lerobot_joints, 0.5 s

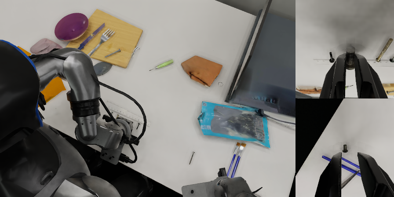R joints -28 -88 48 16 -27 -47 40, 178 -330 38, 0 2 -100, 70 72 1, 20. L joints -93 -1 -119 -16 19 63 -66, 185 -42 16, 40 9 -91, -22 98 1, 10. Camera 68 -202 756, 28 21 -94, 60 -80 0
{"right_j1.pos": -28.2, "right_j2.pos": -88.4, "right_j3.pos": 47.7, "right_j4.pos": 16.3, "right_j5.pos": -26.9, "right_j6.pos": -47.1, "right_j7.pos": 39.9, "right_grip.pos": 24, "left_j1.pos": -93.3, "left_j2.pos": -1.1, "left_j3.pos": -118.6, "left_j4.pos": -16.4, "left_j5.pos": 19.2, "left_j6.pos": 62.7, "left_j7.pos": -65.8, "left_grip.pos": 12}

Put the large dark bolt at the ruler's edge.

{"right_j1.pos": -27.3, "right_j2.pos": -87.7, "right_j3.pos": 48.4, "right_j4.pos": 18.5, "right_j5.pos": -30.1, "right_j6.pos": -47.6, "right_j7.pos": 38.3, "right_grip.pos": 24, "left_j1.pos": -93.3, "left_j2.pos": -1.1, "left_j3.pos": -118.6, "left_j4.pos": -16.4, "left_j5.pos": 19.2, "left_j6.pos": 62.7, "left_j7.pos": -65.8, "left_grip.pos": 2}
